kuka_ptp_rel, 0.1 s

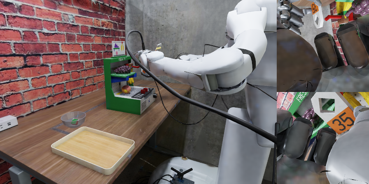R joints -52 -63 -33 -130 -152 7 -9, 539 -63 230, 100 7 -3, 7 -100 0, 45, tips -23 -129 249, -21 -186 251, -3 -137 150, 18 -140 143, 34 -152 127. L joints 62 63 9 -125 17 -15 7, 458 53 291, 15 -70 -70, 86 -25 44, 76, tips -55 123 240, -57 212 239, -19 146 142, 0 150 131, 19 159 122. Camera 42 970 418, 45 -85 -28, -88 -47 0

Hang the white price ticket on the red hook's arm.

R: PTP_REL {A1 0.11, A2 0.36, A3 -0.14, A4 0.84, A5 -0.38, A6 -0.83, A7 -0.30}
R: GRIP(0.0)
L: GRIP(78.3)
